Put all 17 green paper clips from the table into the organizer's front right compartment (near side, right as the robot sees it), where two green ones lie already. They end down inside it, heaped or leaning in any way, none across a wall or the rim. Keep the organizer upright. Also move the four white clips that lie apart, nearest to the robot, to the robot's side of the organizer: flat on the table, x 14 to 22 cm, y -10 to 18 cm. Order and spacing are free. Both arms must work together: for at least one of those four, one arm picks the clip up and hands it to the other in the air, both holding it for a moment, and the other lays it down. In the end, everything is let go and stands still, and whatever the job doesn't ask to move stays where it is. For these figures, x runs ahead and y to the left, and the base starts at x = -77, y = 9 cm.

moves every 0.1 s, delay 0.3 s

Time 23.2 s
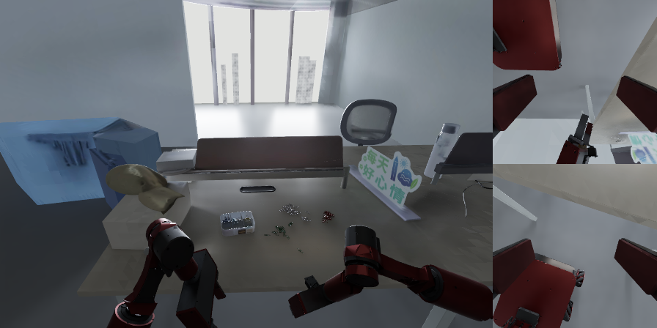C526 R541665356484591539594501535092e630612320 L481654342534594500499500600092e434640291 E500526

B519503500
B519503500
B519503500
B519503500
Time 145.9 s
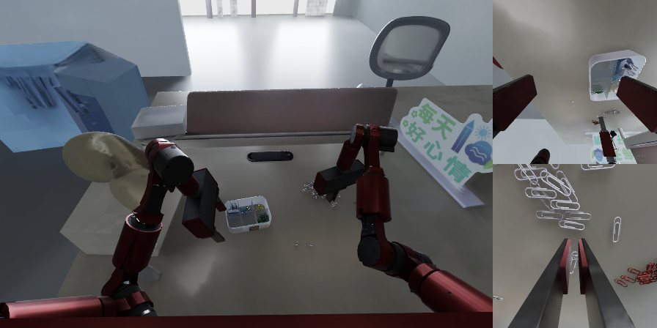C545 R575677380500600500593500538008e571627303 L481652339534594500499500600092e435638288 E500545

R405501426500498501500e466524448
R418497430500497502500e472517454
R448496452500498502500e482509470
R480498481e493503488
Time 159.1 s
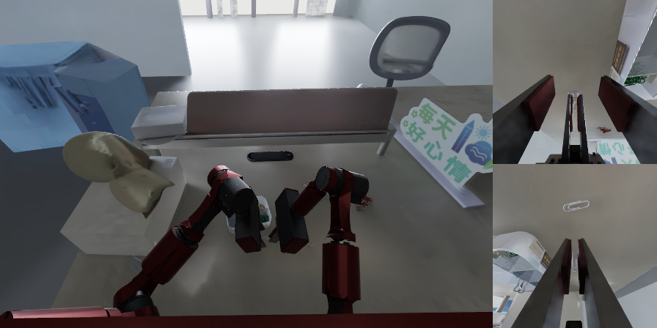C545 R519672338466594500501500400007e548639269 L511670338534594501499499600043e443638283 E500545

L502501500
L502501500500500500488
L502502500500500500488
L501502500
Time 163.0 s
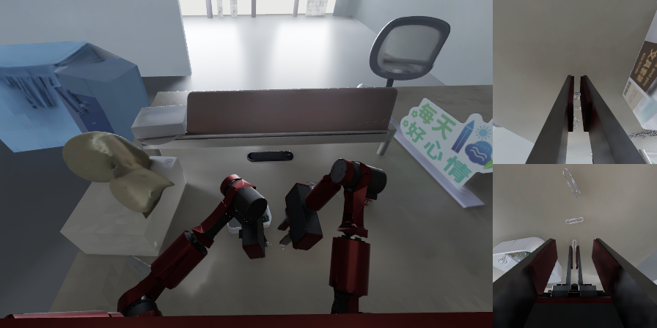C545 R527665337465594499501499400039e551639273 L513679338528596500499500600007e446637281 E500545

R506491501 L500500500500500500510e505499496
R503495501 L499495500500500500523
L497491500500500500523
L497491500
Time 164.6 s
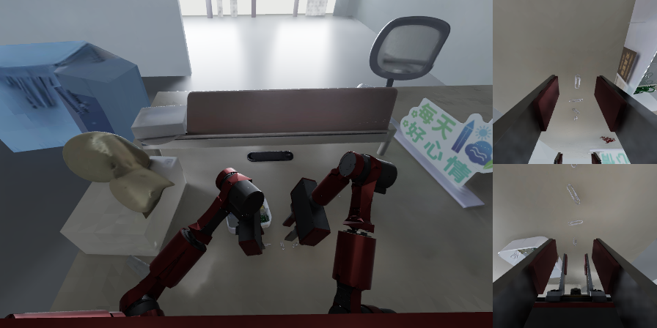C545 R530661338465594499501500400039e552638276 L510673337527596500499500600041e447637281 E500545

L499497500
L499497500
L498497501
L498497501
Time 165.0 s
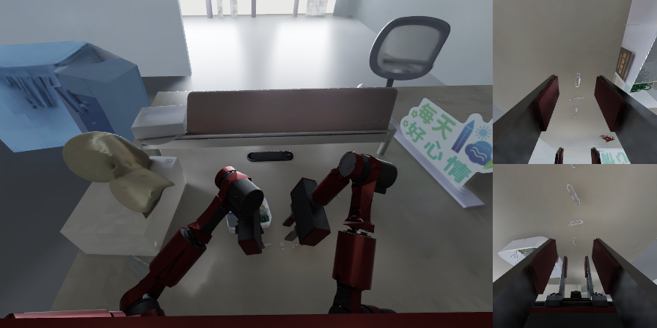C545 R530661338465594499501500400039e552638276 L510672337527596500499500600041e447636282 E500545

L499497500
L499497500
L499497500
L499497500
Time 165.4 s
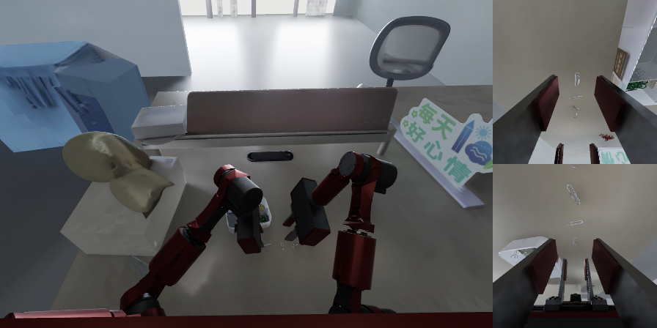C545 R530661338465594499501500400039e552638276 L509670337527596500499500600041e447636282 E500545

hold
hold
hold
hold
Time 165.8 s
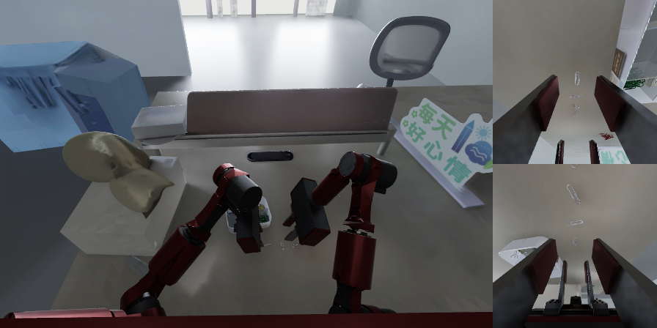C545 R530661338465594499501500400039e552638276 L509669337527596500499500600041e447636282 E500545

hold
hold
hold
hold
hold
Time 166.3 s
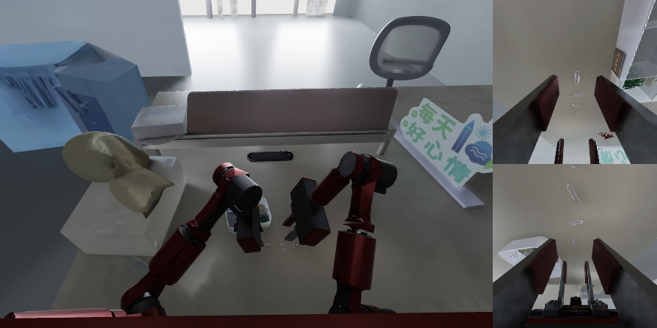C545 R530661338465594499501500400039e552638276 L509669337528596500499500600041e447636282 E500545

hold
hold
hold
hold
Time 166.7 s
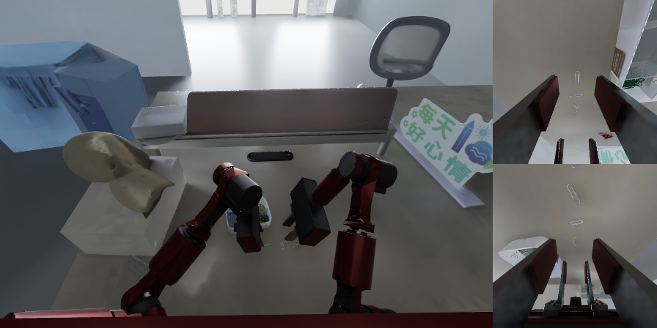C545 R530661338465594499501500400039e552638276 L509669337528596500499500600041e447636282 E500545

hold
hold
hold
hold
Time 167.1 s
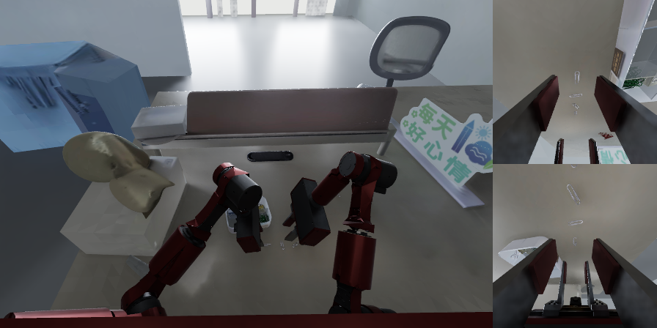C545 R530661338465594499501500400039e552638276 L509669337528596500499500600041e447636282 E500545

done
